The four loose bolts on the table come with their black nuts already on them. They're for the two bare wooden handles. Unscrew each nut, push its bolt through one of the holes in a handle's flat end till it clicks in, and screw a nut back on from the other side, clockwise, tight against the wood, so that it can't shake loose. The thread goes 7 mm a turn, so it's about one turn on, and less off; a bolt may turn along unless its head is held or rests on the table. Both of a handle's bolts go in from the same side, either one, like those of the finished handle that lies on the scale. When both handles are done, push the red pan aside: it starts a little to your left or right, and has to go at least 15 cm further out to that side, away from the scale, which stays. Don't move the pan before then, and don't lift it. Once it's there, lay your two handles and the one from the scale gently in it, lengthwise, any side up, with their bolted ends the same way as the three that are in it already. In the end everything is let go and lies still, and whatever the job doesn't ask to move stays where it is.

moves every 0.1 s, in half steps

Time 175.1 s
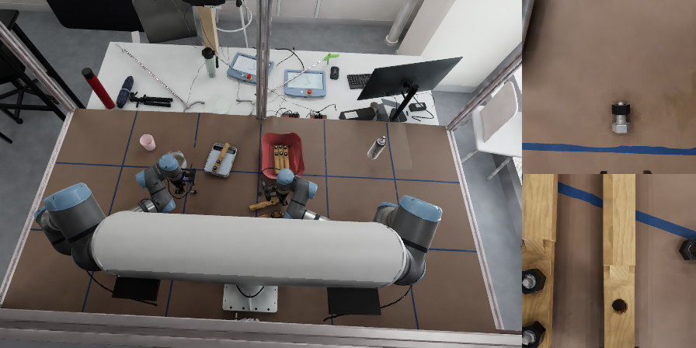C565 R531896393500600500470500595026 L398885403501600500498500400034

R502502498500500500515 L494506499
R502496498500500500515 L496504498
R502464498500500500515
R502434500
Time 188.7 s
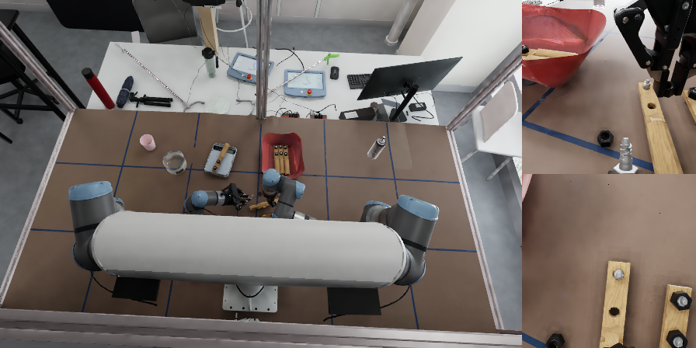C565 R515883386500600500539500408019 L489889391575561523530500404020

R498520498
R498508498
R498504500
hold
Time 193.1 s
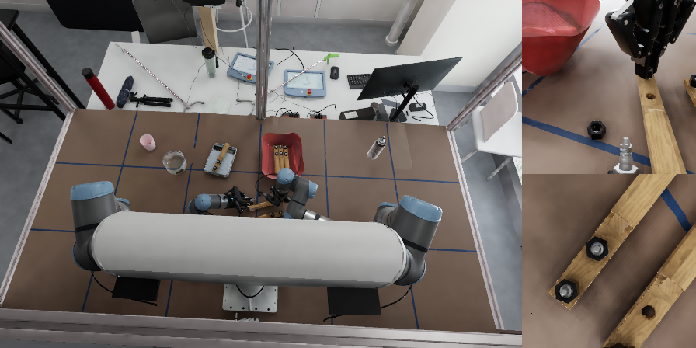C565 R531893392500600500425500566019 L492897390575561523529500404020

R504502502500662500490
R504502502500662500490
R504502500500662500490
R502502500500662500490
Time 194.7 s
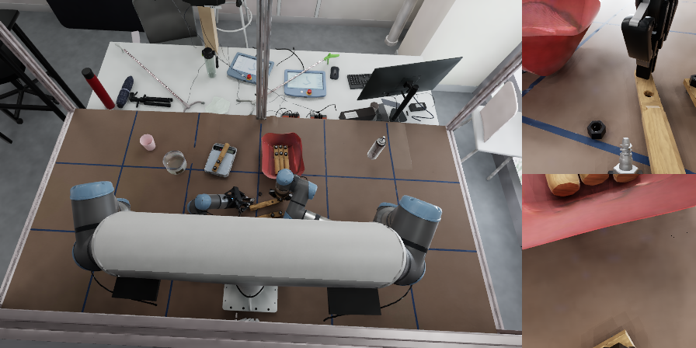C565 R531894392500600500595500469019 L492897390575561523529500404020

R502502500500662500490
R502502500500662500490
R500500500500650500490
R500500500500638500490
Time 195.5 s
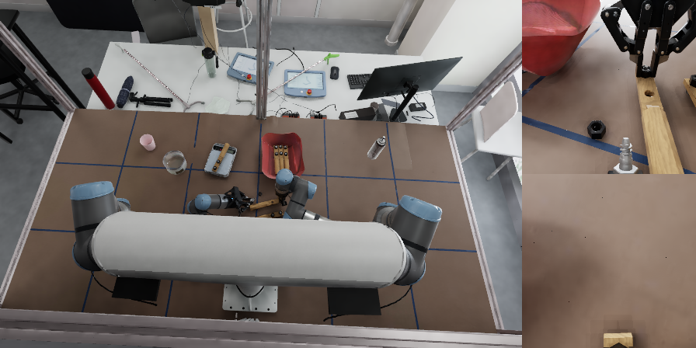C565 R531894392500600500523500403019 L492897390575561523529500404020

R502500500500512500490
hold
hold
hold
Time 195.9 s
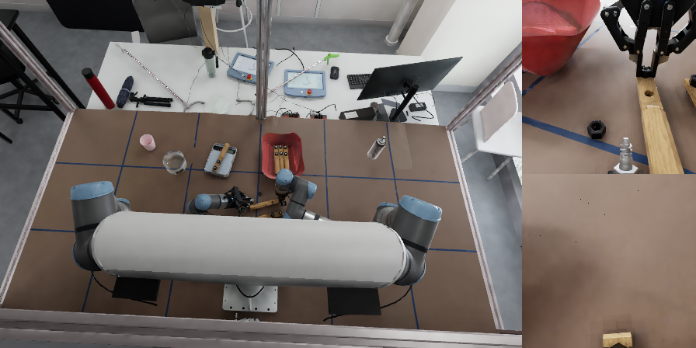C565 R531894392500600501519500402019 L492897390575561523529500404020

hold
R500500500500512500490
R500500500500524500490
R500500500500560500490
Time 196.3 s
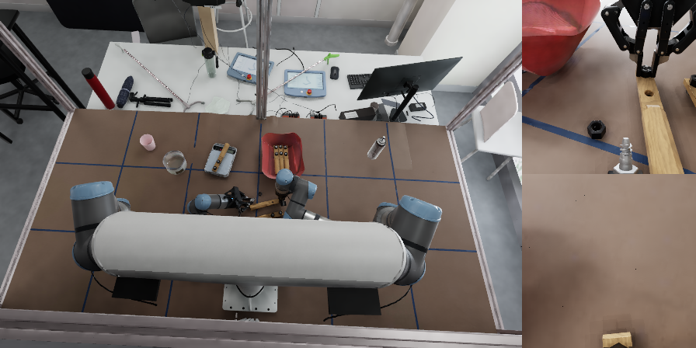C565 R531894392500600500515500401019 L492897390575561523529500404020

R500500500500592500490
R500500500500620500490
R500500502500640500490
R500500502500650500490
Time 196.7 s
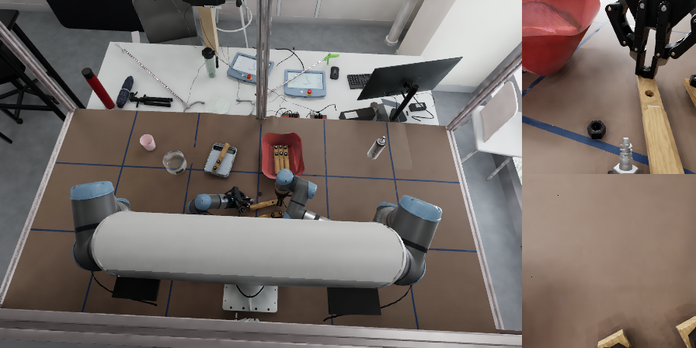C565 R532894392501600500470500405019 L492897390575561523529500404020

R500500502500656500490
R500500504500642500490
R500500504500626500490
R500500504500590500490
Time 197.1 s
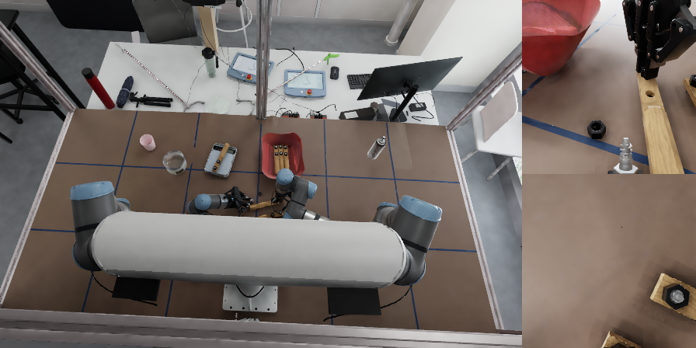C565 R532894392501600500421500439019 L492897390575561523529500404020

R498500504500558500490
R498500504500532500514
R498500504500516500513
R498496502500508500513 L499496506
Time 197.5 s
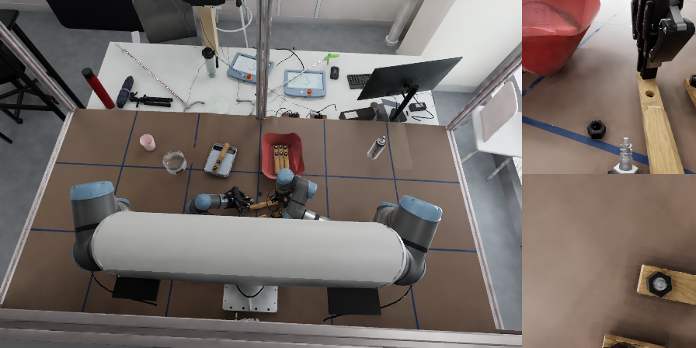C565 R532894392501600500411500455019 L492897390575561523529500404020

R498492502500504500513 L497492512
R500462502500500500512 L497462514
R498434502 L497434512
R492418501500486500500 L492380501501502492490
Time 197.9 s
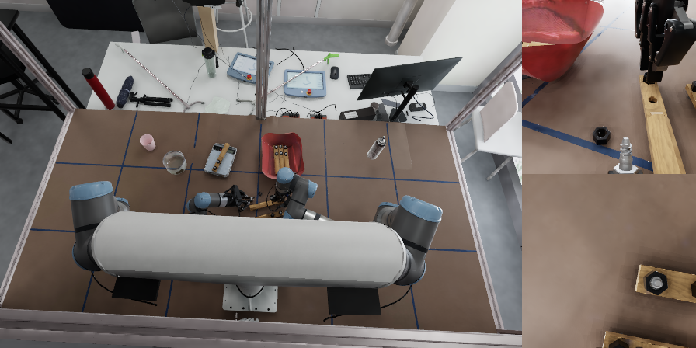C565 R532891392501600499410500456032 L491893391576561523529500404020

R486412499500474500500 L483338490503502484490
R469430495500442500509 L467300469509506465490
R457452492500416502509 L453274452513508447490
R443470487500386502509 L438276435518510428490
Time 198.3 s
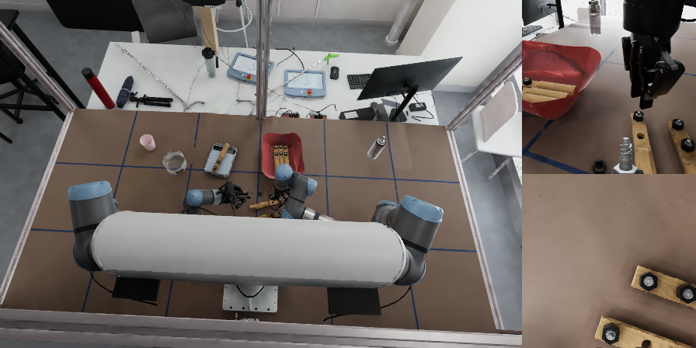C565 R529882391501600499421500439034 L488871388583550523527499404020

R432484484502366502509 L427284426522512416490
R426492479500352500500 L425326427522510416490
R422498479502344500500 L427366426521510420490
R426500479500350500500 L441414443516506436490
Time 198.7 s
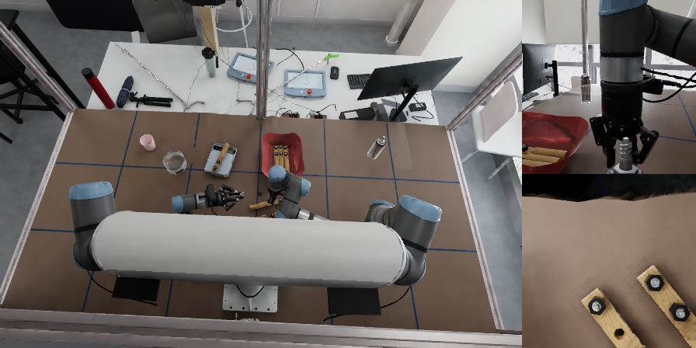C565 R521881389500600500469500405041 L481849380596517522523500403020

R430500480500358500500 L454450458512504453490
R442510483500386500500 L469476473507502471490
R455518488500412500500 L482488484505502484490
R469520491500442500500 L493494491501500492490
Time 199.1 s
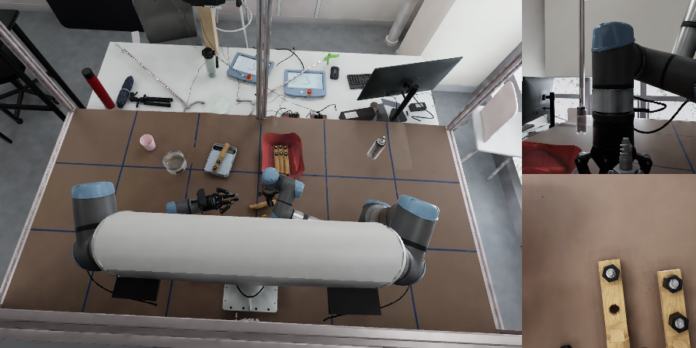C565 R514882387500600500519500402041 L476844376598501521521500402020

R480516496500466500500 L498498496
R488512497500482500500
R492506499500490500500
R494504499
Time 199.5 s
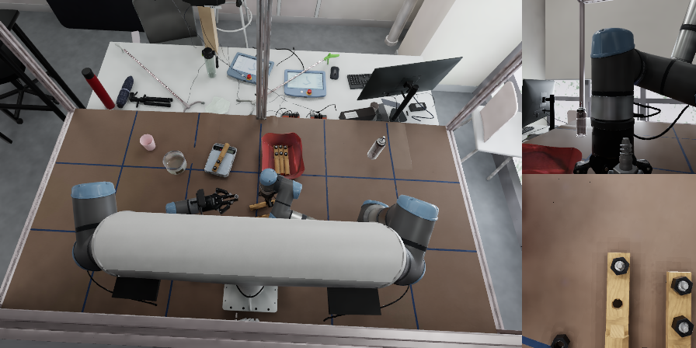C565 R512883386501600500529500404041 L476844376598500521521500402020

R496502500
hold
hold
hold
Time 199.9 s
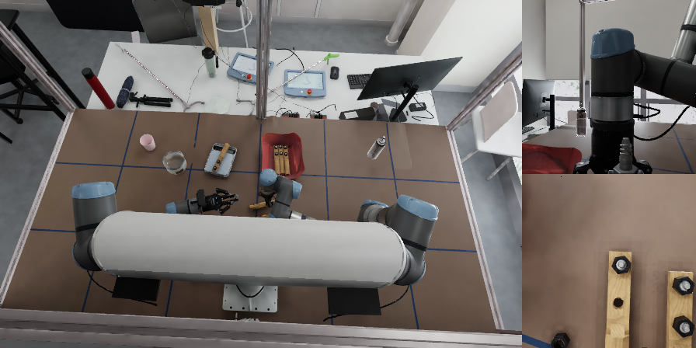C565 R512884386501600500530500405041 L476844375598500522522500402020

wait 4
R514502503500502500500
R529504507500504500500
R549520512500508500500
R566534518500510500500
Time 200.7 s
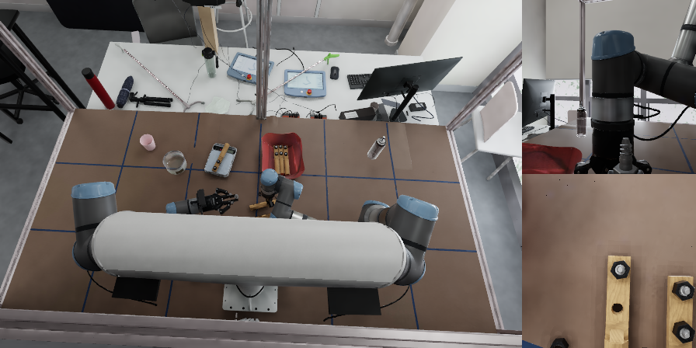C565 R514885387501600500529500404041 L476844376598500522522500402020

R558554517500508500500
R543570512
R529572509
R517566507
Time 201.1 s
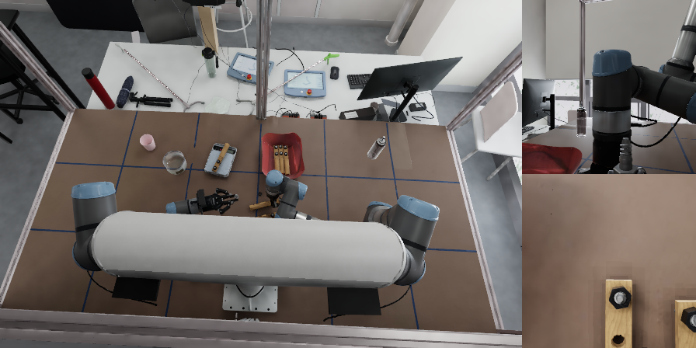C565 R520892389500600500527500404041 L476844376598500522522500402020

R510548503
R506532499
R506520499
R504512500
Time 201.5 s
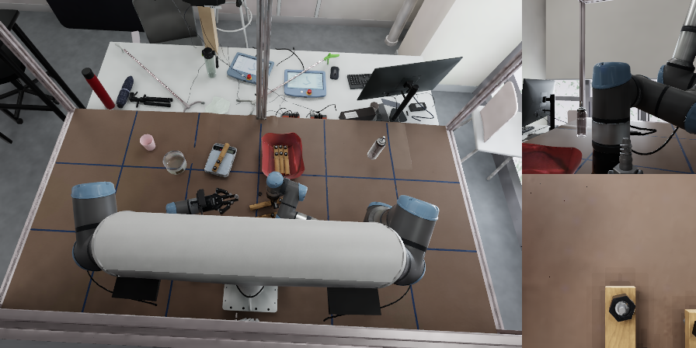C565 R520896389500600500526500404041 L476844376598500522522500402020

R504506500500500500460
R502502500500500500460
R502498500500500500460
hold
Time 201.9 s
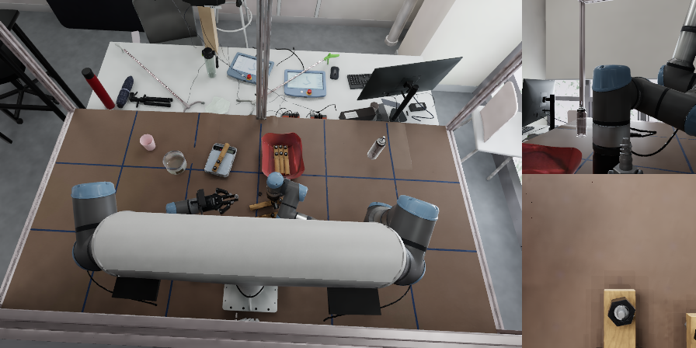C565 R521897389500600500526500404029 L476844376598500521521500402020

R500488500500500500469
R498478500500500500475
R498442500500500500475
R498408502500500500475
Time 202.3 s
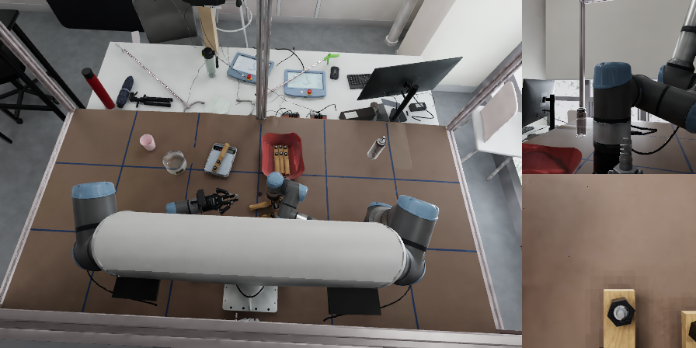C565 R521895388501600500526500404026 L476844375598500521521500402020

R500356502500506500490
R498316504500512500490
R498284502502536502490
R498266502502558502490
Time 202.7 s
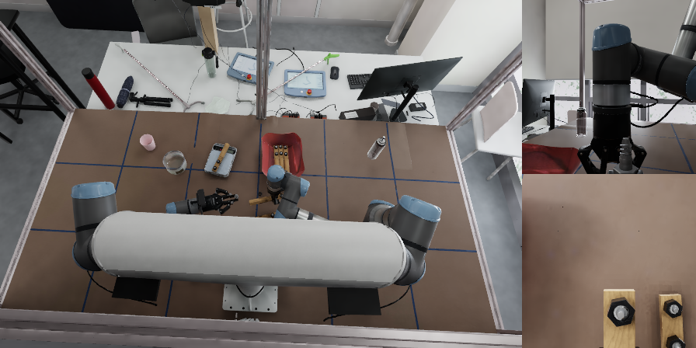C565 R521875389501600500520500402027 L476844375598500521521500402020

R500256502502590502490
R500250502500618500490
R500268500500638500490
R500286500500650500490
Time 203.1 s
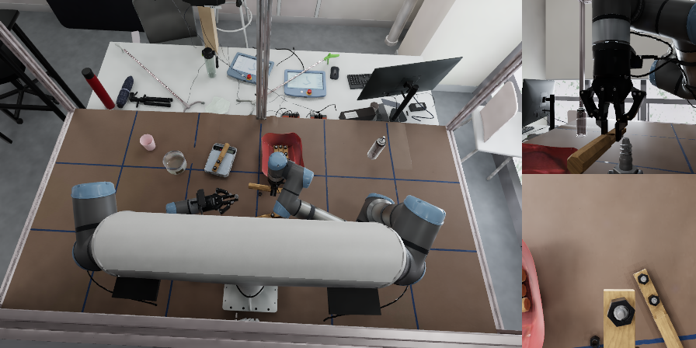C565 R521847389501600500476500403027 L476844375598500521521500402020

R502332500500656500490
R502372500500660500490
R492418501502660500490
R480450500502662500490
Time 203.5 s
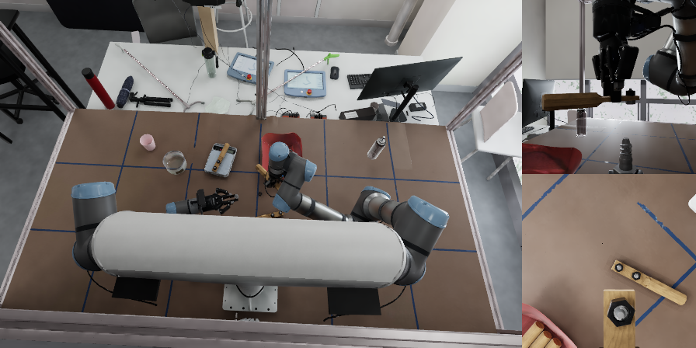C565 R521830389501600499421501439027 L476844375598500521521500402020

R442472497502648500490
R405484497500636502490
R357492493500606502490
R318496490500578502490
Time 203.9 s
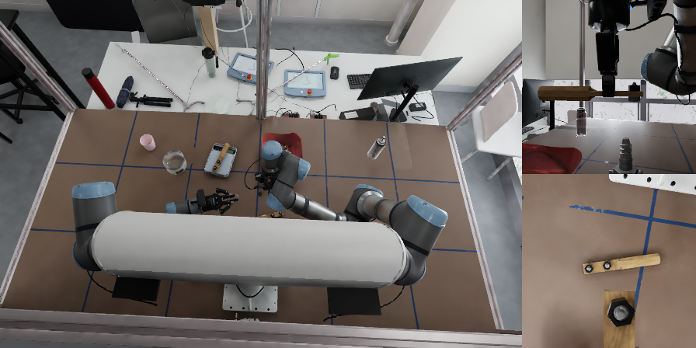C565 R511828388501600500400501491027 L476844375598500521521500402020

R314500491500550500490
R322504490500528500490
R365512492500514500490
R405520493500506500490
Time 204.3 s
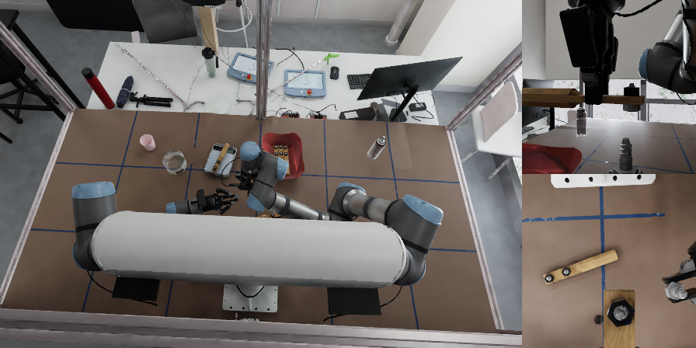C565 R490829387501600499400501507027 L476844375598500521521500402020

R441520495
R468516497
R482510498
R490504499
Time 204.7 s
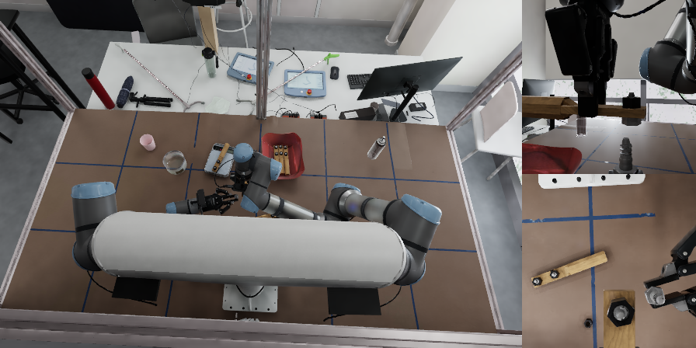C565 R485831387501600499400501508027 L476844375598500521521500402020

R494500499
R494498501
R496498500
hold
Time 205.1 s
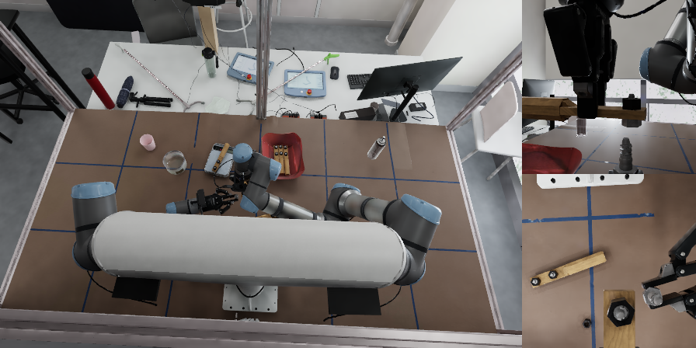C565 R485831387501600499400501508027 L476844375598500521521500402020

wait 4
R493500493
R487500485
R469500467
R455500450
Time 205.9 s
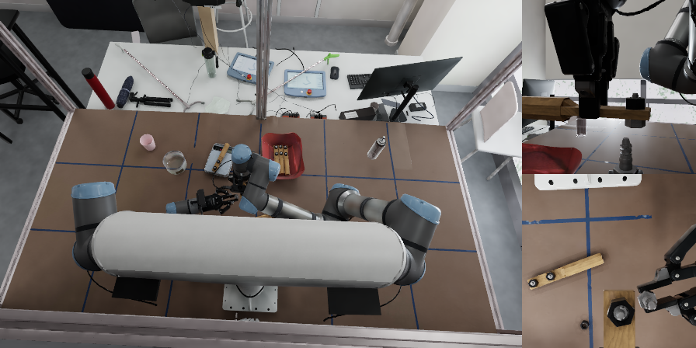C565 R483831385500600499400500508027 L476844375598500521521500402020

R449502442
R446502441
R455502450
R464504461
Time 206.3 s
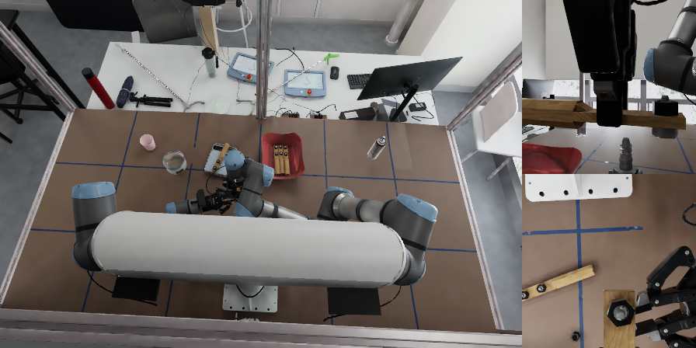C565 R477831378500600499400500508027 L476844375598500521521500402020

R478506474
R486510483
R493512491
R496516496
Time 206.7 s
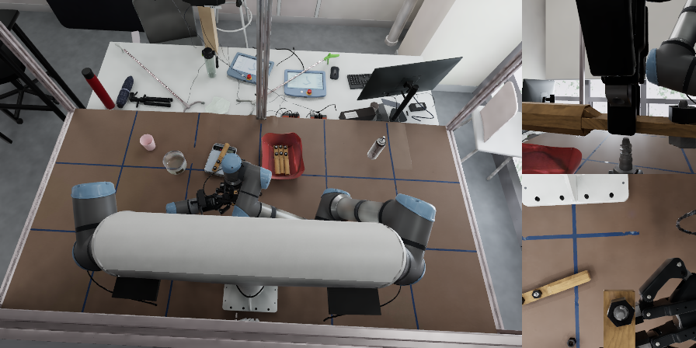C565 R474832376501600499400501508027 L476844375598500521521500402020

R498518498500494500490
R502520500500488500490
R504522500500474500490
R504522500500464500490
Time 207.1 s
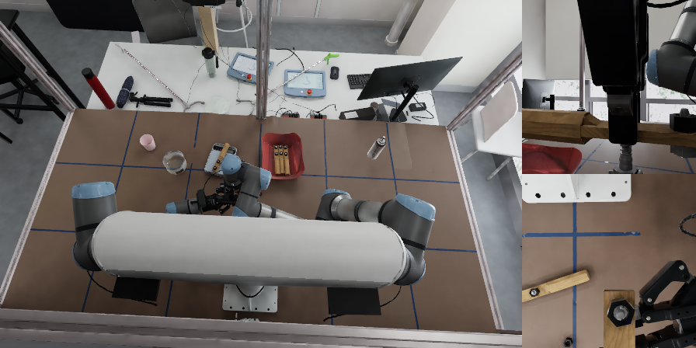C565 R474834376500600500400500503027 L476844375598500521521500402020

R504522500500454500490
R504520500500450500490
R502516500500454500490
R502514500500458500490
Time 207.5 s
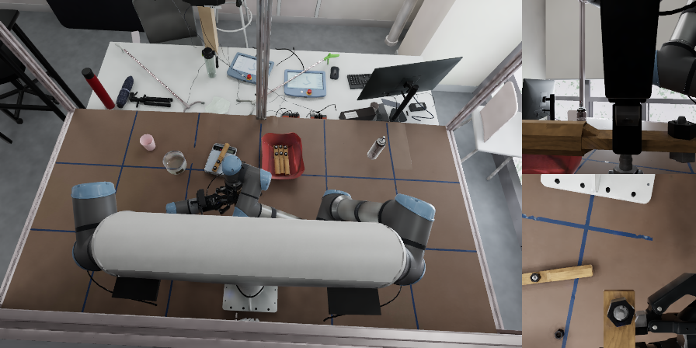C565 R474836376500600500401500484027 L476844376598500522522500402020

R502510500500472500490
R502510500500482500490
R502508500500490500490
R504506500
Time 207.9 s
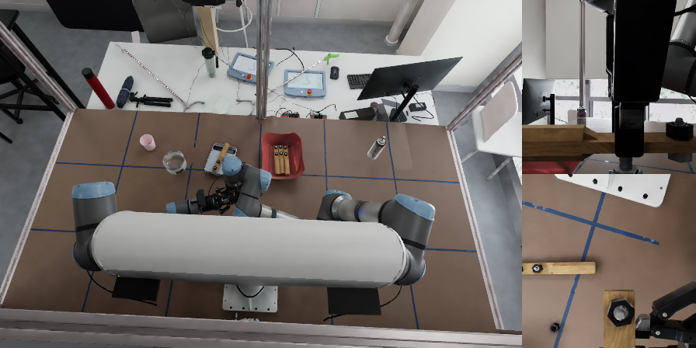C565 R474836376500600500403500474027 L476844376598501522522500402020

R504504500
R504504500
hold
hold
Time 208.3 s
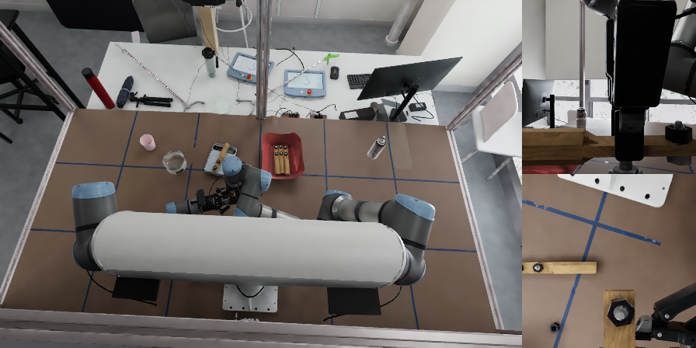C565 R474837376500600500404500473027 L476844375598500521521500402020

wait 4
R498502500
R498506500
R498514500
R500522500
R502526500
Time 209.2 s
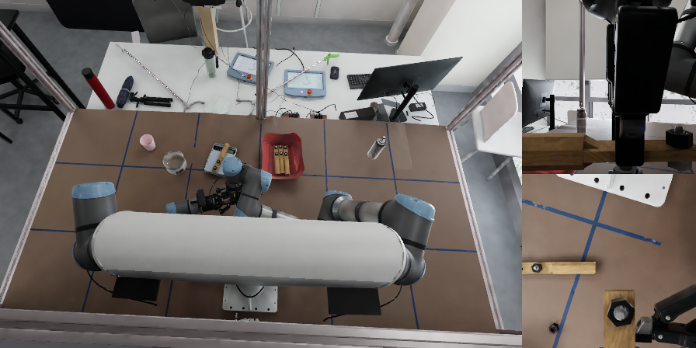C565 R474838376500600500404500473027 L476844375598500521521500402020

R502526500
R502520500
R502516500
R502512500
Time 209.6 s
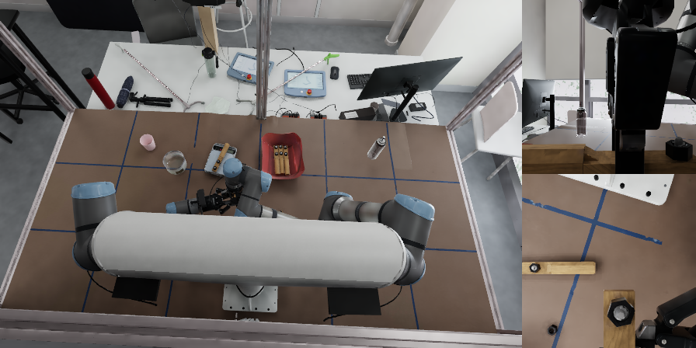C565 R474840376500600500404500473027 L476844376598500521521500402020

R502508500
R500506500 L500500500500500500514
R502506500 L500498500500500498514
R502506500 L500502498500500498514
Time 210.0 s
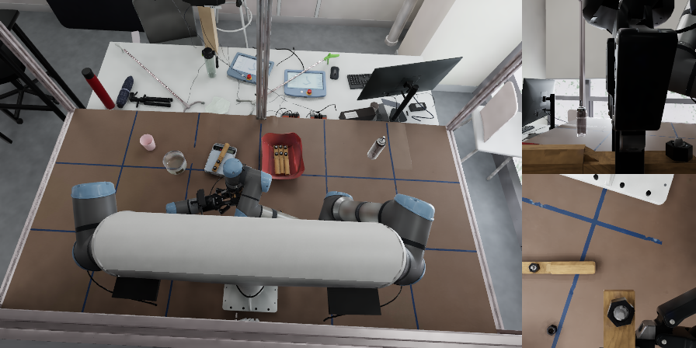C565 R474841376499600500404499473027 L476844376598501522522500402020

R502504500 L500506498500500498514
R502504500 L498512498500500500514
L496522498
R502502500500498498490 L478520496
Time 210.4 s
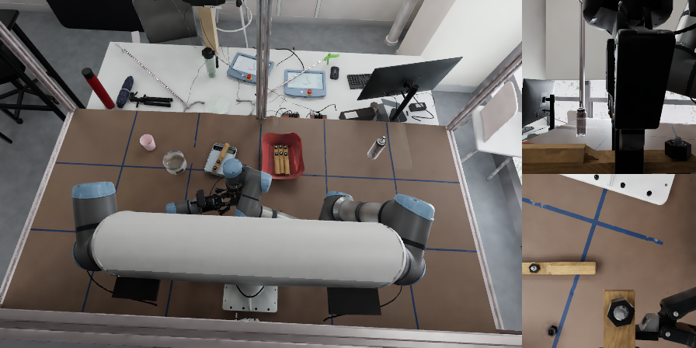C565 R475841376500600500404500473027 L475845375598500521521500402034

R504500502 L461516491
R521500506500480498490 L443512487
R537498511500462500490 L426510485
R570498522500428500490 L434504484
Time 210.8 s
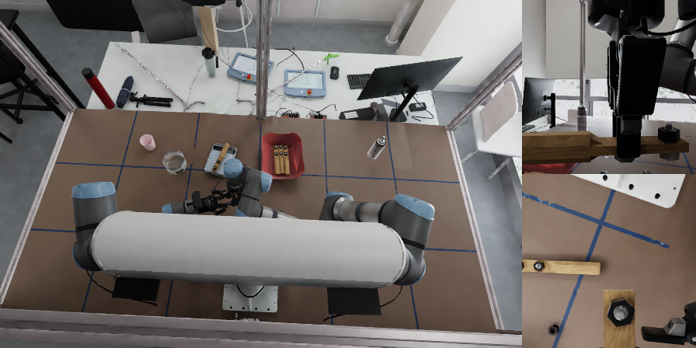C565 R477842376501600500406501466027 L469847374598500521521500402034

R601496531500400500490 L445502487
R626500539500376500490 L463502491
R643502543500358500490 L477502494
R653524546500348502490 L488502497
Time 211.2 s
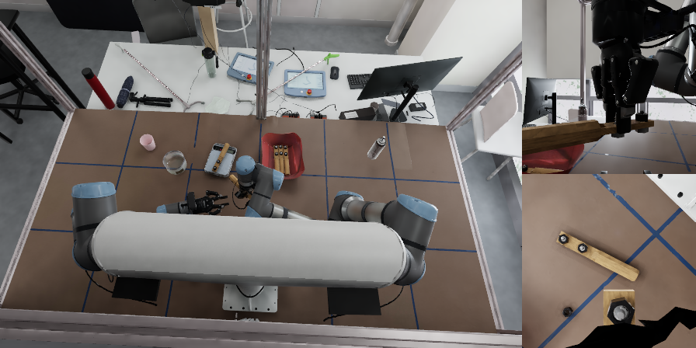C565 R490842380501600500432501426027 L464847373598500521521500402034

R659546546500344502490 L494502499
R657582546500346502490 L496500498500500500487
R653612544500348502490 L498500500500500500487
R630638538500372502490 L509514505499500506487
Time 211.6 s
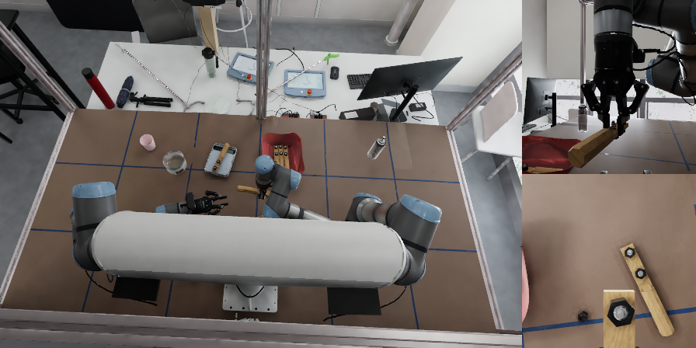C565 R509852385501600500490500400026 L463847373598500521521500402031

R607654532500392502490 L519526512497500512490
R574664523500426500490 L545566530493498531493
R550670516500454500490 L570598546488496547500
R527664508500474500490 L597640568482494566500
